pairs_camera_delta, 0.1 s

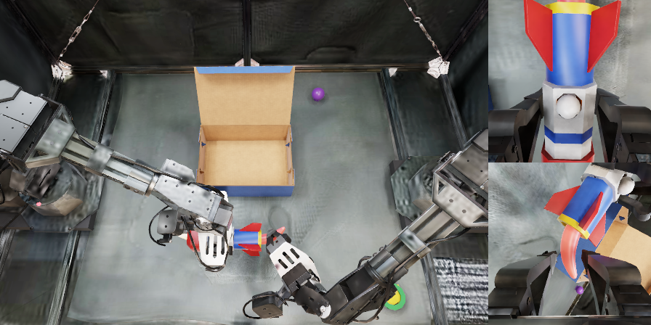R 70 168 733, -37 -34 87, -53 -69 -49, 29. L -46 174 755, 3 43 90, 0 90 -43, 47. Camera 828, -2 -43 -90

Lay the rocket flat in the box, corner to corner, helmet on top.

R: position x=+2 y=+3 z=-3 rotation rx=+0.1 ry=+0.1 rz=-0.1 grip=+1 | L: rotation rx=-0.1 ry=-0.1 rz=+0.0 grip=-14
